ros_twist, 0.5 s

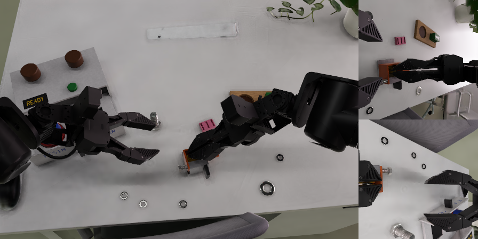R 426 -25 57, -11 70 -70, 99 16 1, 6. L 449 75 104, 6 -83 -56, -100 -8 2, 63. Camera 147 37 767, 47 -4 -88, -8 -100 0

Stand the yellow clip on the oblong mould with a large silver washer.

right_twist: {linear: {x: -0.002, y: 0.000, z: 0.025}, angular: {x: 0.00, y: 0.00, z: 0.00}}
right_gripper: {position: 0.009}
left_twist: {linear: {x: -0.061, y: -0.112, z: -0.050}, angular: {x: 0.69, y: 0.06, z: 0.16}}
left_gripper: {position: 0.071}
